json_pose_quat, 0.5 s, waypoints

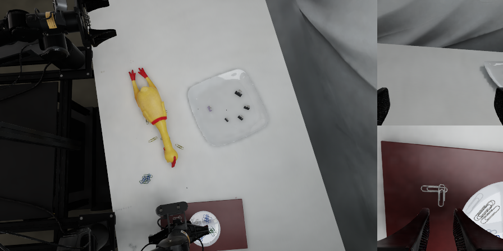R 257 -326 43, 1 0 -100, 100 -5 1, 23. L 182 309 196, 98 5 -18, 6 -100 5, 100. Camera 319 -160 757, 4 19 -98, 98 -21 0
{"right": {"position": [0.257, -0.326, 0.043], "rotation": [0.005, 0.726, 0.687, 0.004], "gripper": 0.023}, "left": {"position": [0.182, 0.309, 0.196], "rotation": [0.001, -0.768, -0.038, -0.640], "gripper": 0.100}}

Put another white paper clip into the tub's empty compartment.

{"right": {"position": [0.258, -0.307, 0.033], "rotation": [0.003, 0.729, 0.684, 0.001]}}
